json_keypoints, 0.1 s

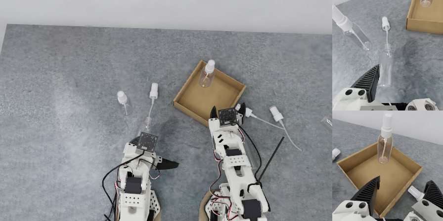R 242 -87 90, 87 13 -48, 21 -97 12, 66. L 141 108 90, 74 -3 -67, -20 -96 -17, 113. Camera -6 50 848, 29 1 -96, 5 -100 1
{"right": {"points": [137.2, -102.4, 147.8, 232.5, -45.3, 85.3, 250.5, -128.9, 95.6]}, "left": {"points": [52.6, 111.2, 171.3, 128.3, 43.8, 78.9, 154.3, 171.9, 102.1]}}

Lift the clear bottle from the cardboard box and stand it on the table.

{"right": {"points": [150.8, -92.7, 141.1, 249.2, -33.9, 86.5, 266.5, -114.7, 93.6]}}
